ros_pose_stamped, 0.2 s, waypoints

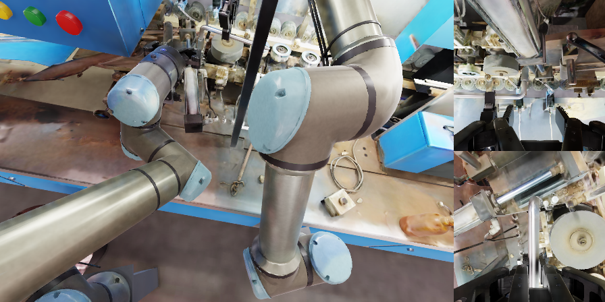R 679 -162 355, -12 4 -99, 86 -49 -13, 15. L 586 -14 388, 89 -32 -31, 34 94 0, 59. Camera 70 1 768, 42 -18 -89, -19 -98 10
right_pose: {position: {x: 0.6794, y: -0.1625, z: 0.3549}, orientation: {x: -0.863, y: -0.501, z: 0.041, w: 0.049}}
right_gripper: {position: 0.0148}
left_pose: {position: {x: 0.5856, y: -0.0145, z: 0.3878}, orientation: {x: 0.140, y: 0.798, z: -0.099, w: 0.577}}
left_gripper: {position: 0.0595}

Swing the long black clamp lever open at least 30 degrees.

right_pose: {position: {x: 0.6793, y: -0.1628, z: 0.3526}, orientation: {x: -0.863, y: -0.501, z: 0.040, w: 0.049}}
right_gripper: {position: 0.0001}
left_pose: {position: {x: 0.5857, y: -0.0146, z: 0.3877}, orientation: {x: 0.139, y: 0.798, z: -0.099, w: 0.578}}
left_gripper: {position: 0.0597}
